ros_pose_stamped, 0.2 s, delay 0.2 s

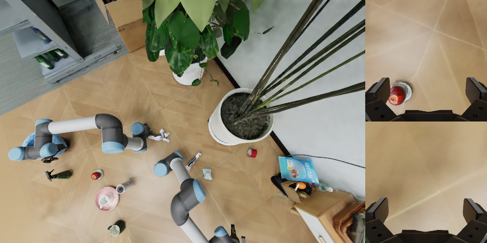R 246 -921 163, 29 -15 -94, -48 -87 -1, 85. L -539 288 365, 1 0 -100, 93 37 1, 85. Camera 222 -190 1437, 12 19 -97, 85 -53 0
right_pose: {position: {x: 0.2462, y: -0.9211, z: 0.1632}, orientation: {x: 0.955, y: -0.247, z: 0.162, w: 0.037}}
right_gripper: {position: 0.0848}
left_pose: {position: {x: -0.5387, y: 0.2881, z: 0.3651}, orientation: {x: 0.559, y: 0.829, z: 0.003, w: 0.002}}
left_gripper: {position: 0.0848}

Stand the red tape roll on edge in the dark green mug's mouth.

right_pose: {position: {x: 0.4284, y: -0.8616, z: 0.1533}, orientation: {x: 0.978, y: -0.051, z: 0.203, w: -0.012}}
right_gripper: {position: 0.0850}
left_pose: {position: {x: -0.5387, y: 0.2881, z: 0.3652}, orientation: {x: 0.559, y: 0.829, z: 0.003, w: 0.002}}
left_gripper: {position: 0.0850}
